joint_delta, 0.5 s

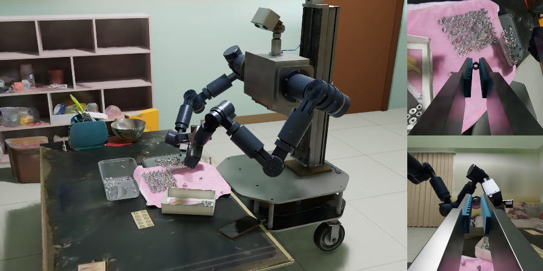R joints 148 -81 -26 49 -131 -79 26, 360 6 209, 3 88 47, 100 -4 0, 12. L joints -121 -89 126 -104 -41 92 -28, 467 128 141, 15 -62 -77, -45 -74 50, 9. Camera 958 1674 848, -33 -88 -34, -94 35 0

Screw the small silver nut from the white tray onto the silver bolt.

R500500500500500500500488 L512560525425356399243491
